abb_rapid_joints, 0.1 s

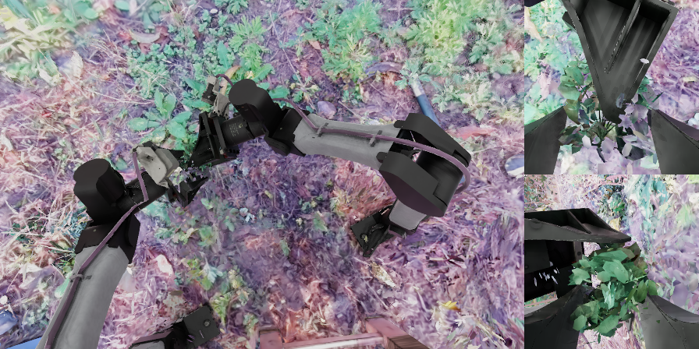R joints 32 109 66 18 -43 66, 335 60 322, 21 93 -31, 4 -33 -94, 49. L joints -17 93 50 9 55 28, 335 73 316, 22 -92 -33, -97 -24 2, 78. Camera 145 -12 940, 16 -7 -99, -46 -89 -1
T_ROB_R: MoveAbsJ [31.8,109.5,65.8,18.1,-42.9,65.9], vmax, fine, tool0;
T_ROB_R: g_MoveTo 48.5;
T_ROB_L: MoveAbsJ [-17.2,93.3,49.6,9.3,54.8,27.8], vmax, fine, tool0;
T_ROB_L: g_MoveTo 77.8;

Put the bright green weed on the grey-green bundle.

T_ROB_R: MoveAbsJ [31.8,109.4,65.9,18.1,-43.1,65.4], vmax, fine, tool0;
T_ROB_R: g_MoveTo 4.6;
T_ROB_L: MoveAbsJ [-17.6,93.3,50.5,9.8,55.4,27.0], vmax, fine, tool0;
T_ROB_L: g_MoveTo 78.1;
